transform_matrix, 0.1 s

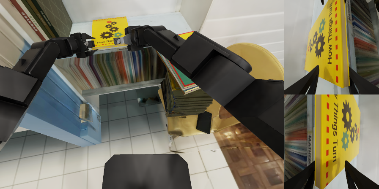R 773 91 30, 64 51 -57, 60 12 79, 49. L 748 256 30, 71 -54 -46, -60 -11 -79, 49. Base. Camera 220 23 445, 50 0 -87, -1 -100 -1
right matrix: -0.469 0.605 0.644 0.773 0.854 0.123 0.506 0.091 0.227 0.787 -0.574 0.030; gripper: 0.049
left matrix: -0.378 -0.598 0.707 0.748 -0.834 -0.113 -0.541 0.256 0.403 -0.793 -0.456 0.030; gripper: 0.049
base: 0.000 0.000 0.000

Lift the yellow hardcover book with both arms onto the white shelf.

right matrix: -0.474 0.608 0.637 0.767 0.851 0.130 0.509 0.097 0.226 0.783 -0.579 0.035; gripper: 0.050
left matrix: -0.384 -0.601 0.701 0.738 -0.825 -0.116 -0.552 0.246 0.414 -0.791 -0.452 0.032; gripper: 0.050
base: 0.000 0.000 -0.001
